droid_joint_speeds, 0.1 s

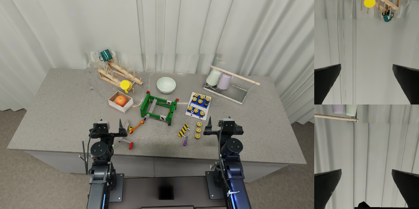R joints -1 3 0 0 2 -2, 247 -266 317, 100 -6 -8, 6 100 -4, 86. L joints 0 2 0 -1 2 -3, 247 250 315, 100 -4 -9, 3 100 -4, 86. Camera -164 44 1059, 56 -2 -83, -3 -100 0

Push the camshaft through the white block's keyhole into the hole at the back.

[-0.09, 0.82, 0.28, 0.53, -0.09, -0.01, 0.00, -0.06, 0.13, 0.09, -0.32, 0.00, -0.01, 0.00]
